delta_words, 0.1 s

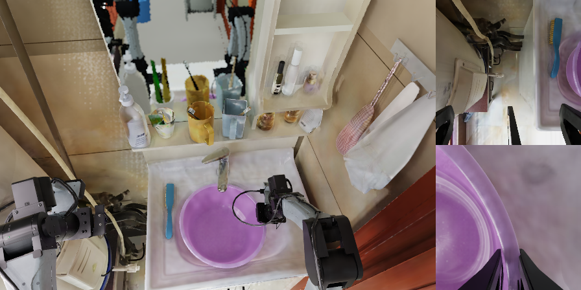R 169 952 402, -23 95 21, 97 23 6, 16. L -334 649 263, -5 88 47, 99 -2 15, 98. Camera 958, 0 79 61, 100 0 0

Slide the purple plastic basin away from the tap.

R left 1 up 6 near 5 tipnear 1 ccw 1 close 6
